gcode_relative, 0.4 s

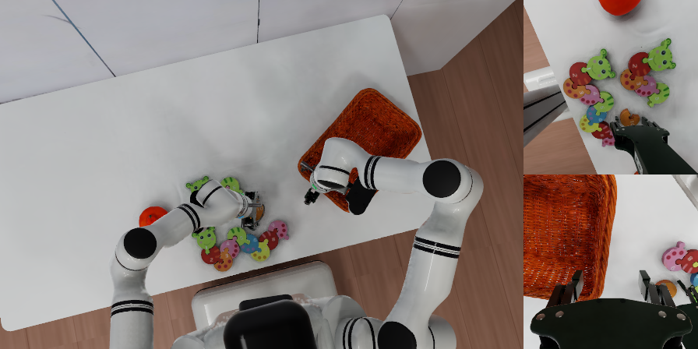R 308 -188 138, 1 0 -100, -70 71 -1, 62. L 291 -32 22, -6 -23 -97, 97 -26 0, 62. Camera 198 -24 1417, 13 -3 -99, -22 -97 0

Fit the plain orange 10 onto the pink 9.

T1 G91 G1 X0.0 Y0.0 Z0.0 A0.0 B0.0 C0.0 S62.8
T2 G91 G1 X1.6 Y-0.9 Z-3.8 A0.0 B-0.3 C-0.2 S37.5
